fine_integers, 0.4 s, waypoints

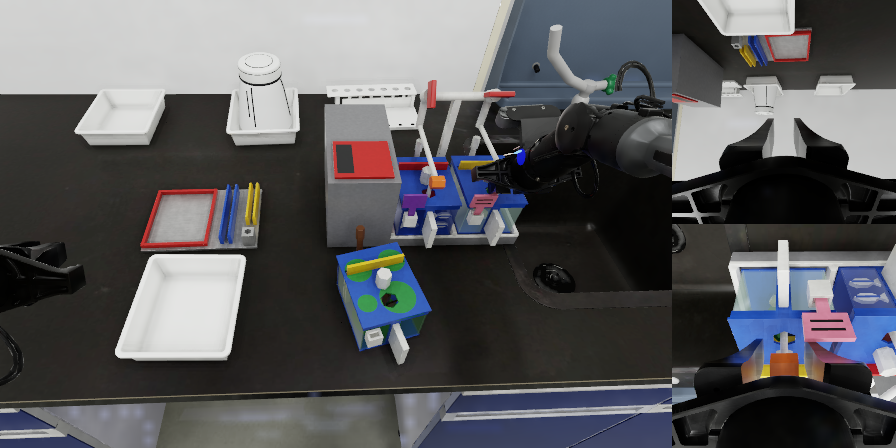R 484 -316 147, 49 1 -87, -2 100 1, 36. L 253 287 269, 84 -7 -54, 7 100 -2, 20. Camera 2 -3 604, 66 -3 -75, -2 -100 3
48385,-31589,14677,-194,26336,138,3630,25261,28730,26929,624,21460,-623,1997

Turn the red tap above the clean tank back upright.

47410,-31720,16347,-58,26301,146,3660,25251,28732,26917,635,21462,-612,1988
